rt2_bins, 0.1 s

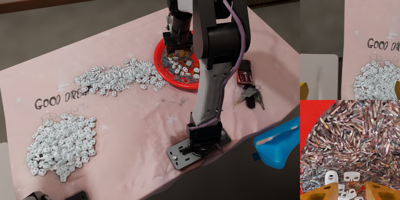R 326 -330 34, 1 -1 -100, -31 -95 0, 27. L 282 272 305, 49 0 -87, 0 -100 0, 94. Camera -120 0 699, 42 -21 -88, -44 -90 0

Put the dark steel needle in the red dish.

0 118 128 131 128 130 129 217 128 128 128 128 128 128 0
